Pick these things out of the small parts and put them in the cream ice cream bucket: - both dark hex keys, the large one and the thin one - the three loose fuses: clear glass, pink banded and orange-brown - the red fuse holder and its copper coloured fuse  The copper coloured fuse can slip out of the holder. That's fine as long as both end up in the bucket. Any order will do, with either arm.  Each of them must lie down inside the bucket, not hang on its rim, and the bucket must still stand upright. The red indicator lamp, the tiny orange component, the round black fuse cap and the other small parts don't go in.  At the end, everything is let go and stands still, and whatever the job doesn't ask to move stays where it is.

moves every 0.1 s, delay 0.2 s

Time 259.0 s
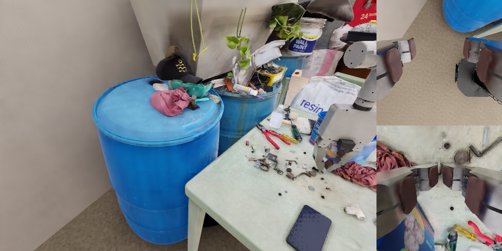C534 R639638379499600502403499524022e634501300 L372575306502596529600498499102e314526253 E500534

hold
hold
hold
hold
hold
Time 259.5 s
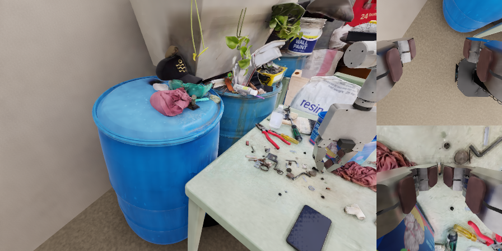C534 R639638379499600502403499524023e634501300 L372575306502596529600498499102e314526253 E500534

hold
hold
hold
hold
R500496500499500500508
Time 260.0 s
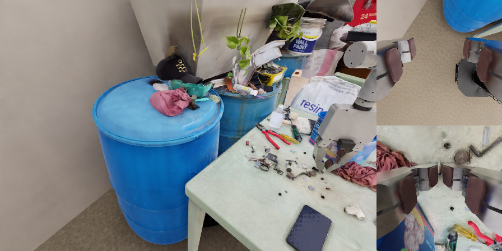C534 R639638379499600502403499524022e634501300 L372575306502596529600498499102e314526253 E500534

R500492500499500499507
R500489501499500499531
R499487501500500500531
R499489501500500500525
R500491501500499500514
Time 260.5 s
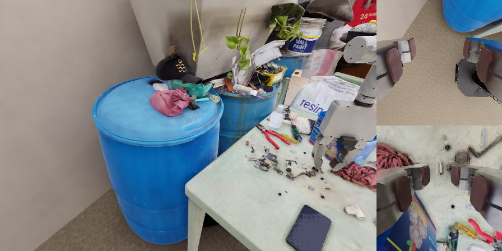C534 R639635378500600500403500525051e633501300 L372575306502596529600498499102e314526253 E500534

R500496500
hold
hold
hold
hold
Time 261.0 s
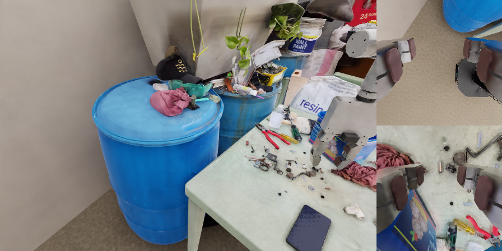C534 R639631378500600500403500524075e633501300 L372575306502596529600498499102e314526253 E500534

hold
R500500500500478500500
R500500500500455500500
R500500502500448500500
R499501500500450501500
R499501500500449501500
R499501500500449500500
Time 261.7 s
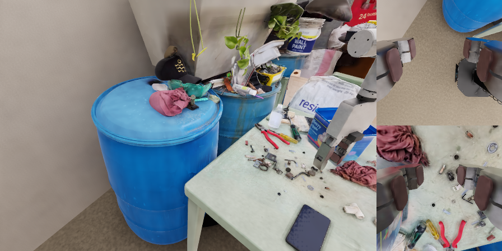C534 R640630378501600500408501461075e638502299 L372575306502596529600498499102e314526253 E500534

R498501500500450500500
R499500500500449501500
R499500500500472501500
R499501499500495500500
hold
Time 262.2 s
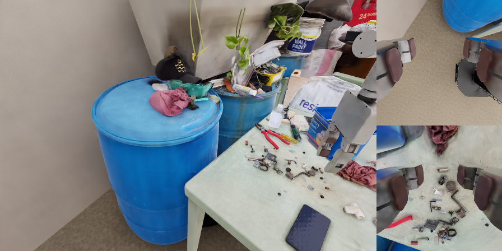C534 R639630379500600501475501403075e645505298 L372575306502596529600498499102e314526253 E500534

hold
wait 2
R501504500500501500477
R501508500500501500477
R501509499
R501508499
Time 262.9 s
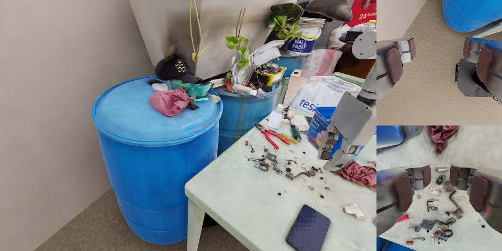C534 R639631378500600501477501403046e645505298 L372575306502596529600498499102e314526253 E500534

R502507499
R502506499
R501505499
R501504500500500500495
R501504499500500500493
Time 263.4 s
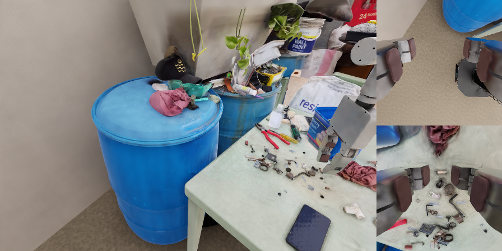C534 R640635378500600501477501403052e646506298 L372575306502596529600498499102e314526253 E500534

R501504499
R501504499
R501504500500501500500
R501503500
R501503499
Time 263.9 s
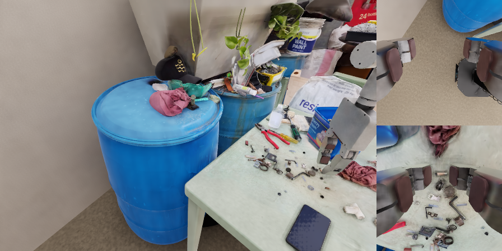C534 R640637378500600501477501403045e647507298 L372575306502596529600498499102e314526253 E500534

R500503499
R500503500
R500502500
R501502500
R500502500
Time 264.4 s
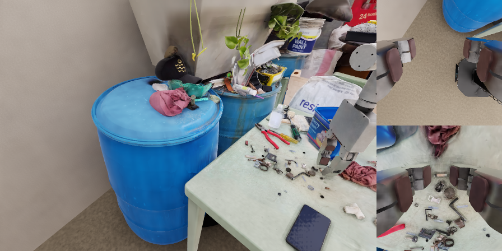C534 R640638378500600501476501403045e647507298 L372575306502596529600498499102e314526253 E500534

R500503500
R500503500
R500503500
R500503500
R500502499
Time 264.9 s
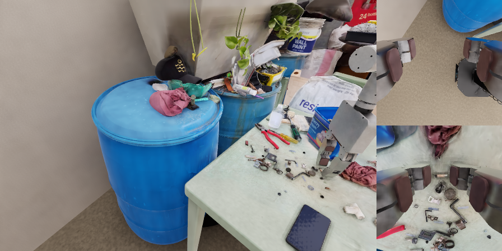C534 R640639378500600501476501403046e647508298 L372575306502596529600498499102e314526253 E500534

R500502499
hold
hold
hold
hold
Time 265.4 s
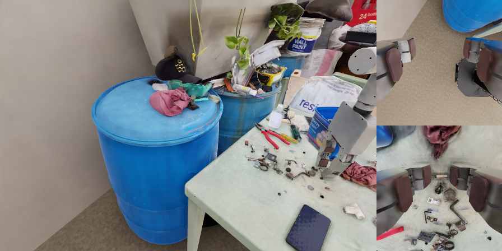C534 R640640378500600501476501403046e647508298 L372575306502596529600498499102e314526253 E500534

hold
hold
hold
hold
hold
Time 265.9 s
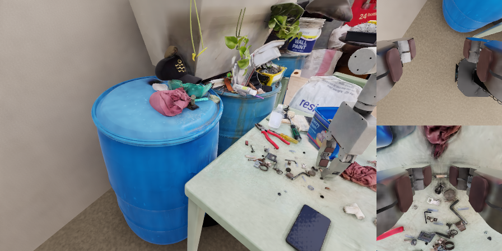C534 R640641378500600501476501403045e647508298 L372575306502596529600498499102e314526253 E500534

hold
hold
hold
hold
hold
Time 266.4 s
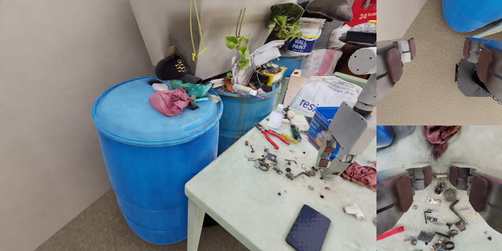C534 R640641378500600501476501403044e647508298 L372575306502596529600498499102e314526253 E500534

hold
hold
hold
hold
hold
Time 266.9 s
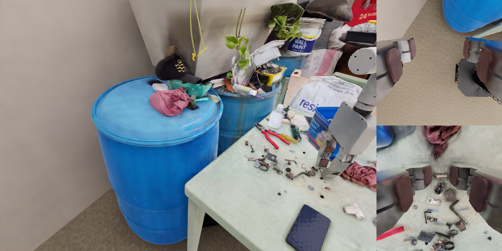C534 R640641378500600501476501403045e647508298 L372575306502596529600498499102e314526253 E500534

hold
hold
hold
hold
hold
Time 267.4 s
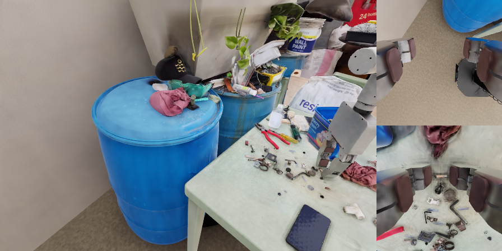C534 R640641378500600501476501403045e647508298 L372575306502596529600498499102e314526253 E500534

hold
hold
hold
hold
hold
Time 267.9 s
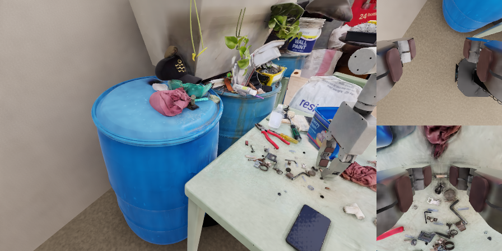C534 R640641378500600501476501403045e647508298 L372575306502596529600498499102e314526253 E500534

hold
hold
hold
hold
hold
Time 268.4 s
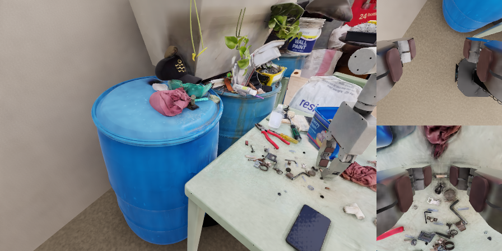C534 R640641378500600501476501403045e647508298 L372575306502596529600498499102e314526253 E500534

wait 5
R500500500500500500495
R500501500500500500495
hold
R500501500
hold
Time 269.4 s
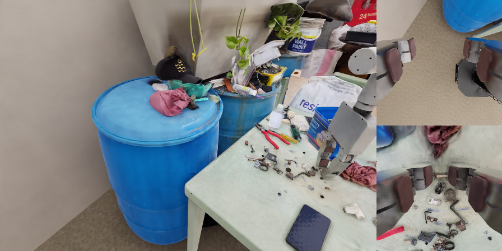C534 R640641378500600501476501403041e647508298 L372575306502596529600498499102e314526253 E500534

R501501500
R500501500
R500501500
R500501500
R500500500
hold
R500500500
R500499499
R499498499
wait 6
R500500500500500500491
R501501500500500500491
R501501500500500500496
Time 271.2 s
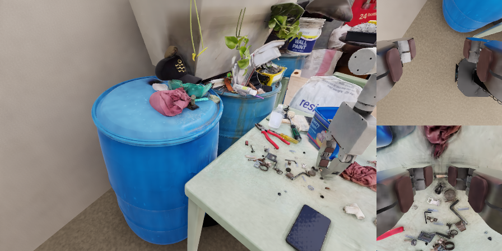C534 R640641378500600501476501403035e647508298 L372575306502596529600498499102e314526253 E500534

R500500500500500500495
R500500500500500500505
hold
hold
hold
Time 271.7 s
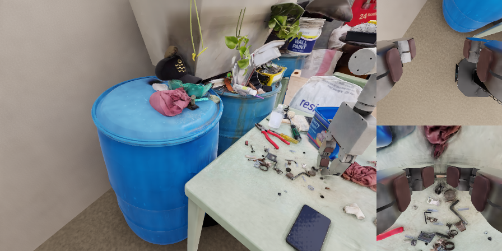C534 R640641377500600501476501403025e647508298 L372575306502596529600498499102e314526253 E500534

hold
hold
hold
hold
R500501500
R500501500
R500502500
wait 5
R500501500
hold
hold
hold
hold
R500498500
R500496500
R500491500
R499487501
R500480501500492500500
R500474501500483500500
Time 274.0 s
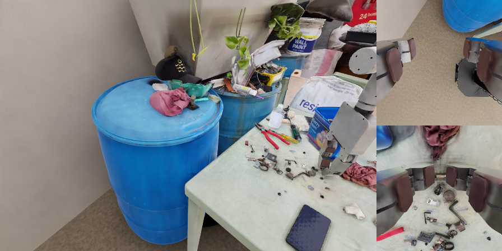C534 R641639377500600501476501403026e648507298 L372575306502596529600498499102e314526253 E500534

R505473491500481501500
R511476480500481501500
R508486487501490500500
R502496497
hold
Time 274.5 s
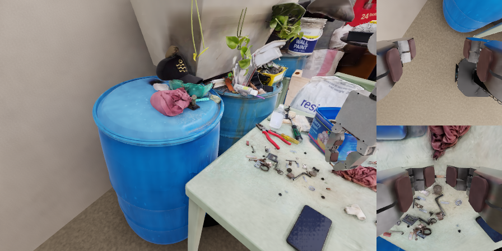C534 R643627372500600500504501400026e651504292 L372575306502596529600498499102e314526253 E500534

hold
hold
R503496498e500498499
R513486491500499499500e502493490
R527473482500498497500e506486478
R537461472501498496500e509480465
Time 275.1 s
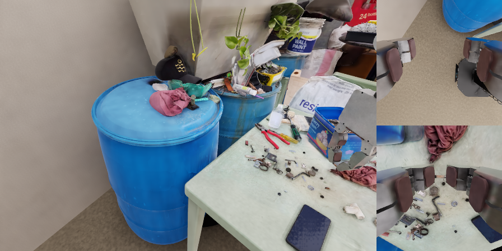C534 R645625371501600501505501400026e652503289 L372575306502596529600498499102e314526253 E500534

R544454461501498496500e512478453
R547452451501499497500e514479445
R545454444501499498500e516483439
R541459437501498499500e516489435
R535467434500497500500e516495435
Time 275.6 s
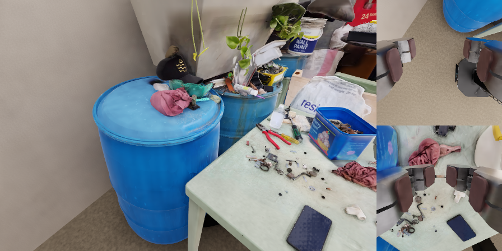C534 R666604351507600502509501400026e657494268 L372575306502596529600498499102e314526253 E500534

R528476435500497502500e515502439
R520484440500498503500e514507444
R514491446500498504500e513511451
R508496458500497504500e510512462
R504499469500497503500e508511472
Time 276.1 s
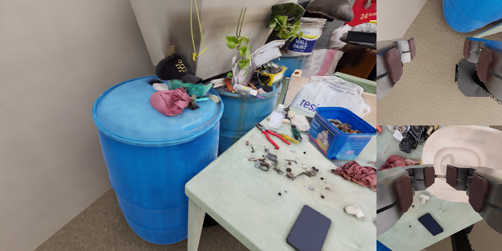C534 R681591317505600501514500401026e664493238 L372575306502596529600498499102e314526253 E500534

R502500482e505507483
R501500493e502503493
hold
hold
hold
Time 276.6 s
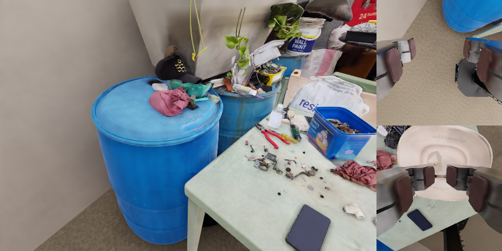C534 R682590306501600501517501401026e667497227 L372575306502596529600498499102e314526253 E500534

hold
R501506502e501501501
R503523506e501501502
R506544509500500499500e500501503
R506561507e500501504
R503570501e500502505
R499573494e501502505
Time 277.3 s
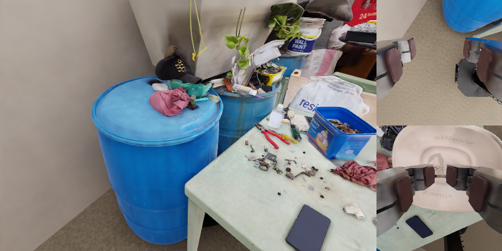C534 R684603309502600501517501401026e667497227 L372575306502596529600498499102e314526253 E500534

R495567489e501502505
R493554487499500502500e501502504
R495533490e501502503
R499513495e501501501
R499502499
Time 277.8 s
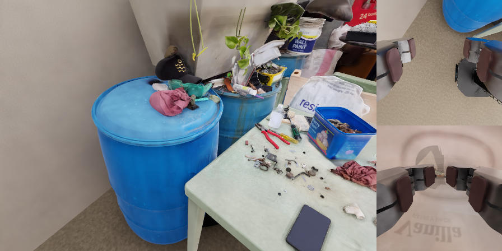C534 R682635306501600500517500402026e668498230 L372575306502596529600498499102e314526253 E500534

hold
hold
hold
R501500500500500500505
R500499500500500500505
R500496500500500500521
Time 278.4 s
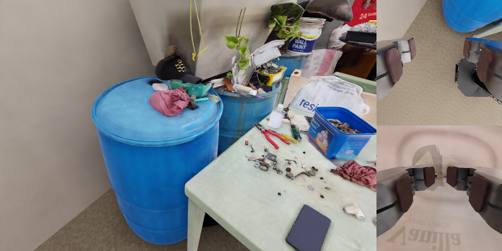C534 R682637306500600501518500402027e668498230 L372575306502596529600498499102e314526253 E500534

R500494500500500500520
R500481500500492500510
R500469500500483500500
R500460503501481500500
R500456502501482500500
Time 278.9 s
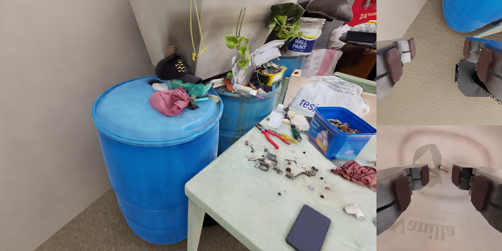C534 R682632305500600500526500404052e667498229 L372575306502596529600498499102e314526253 E500534

R500453502501489500511
R500453502501495500512
R501453502501498500515
R501453502500500500511
R489459514
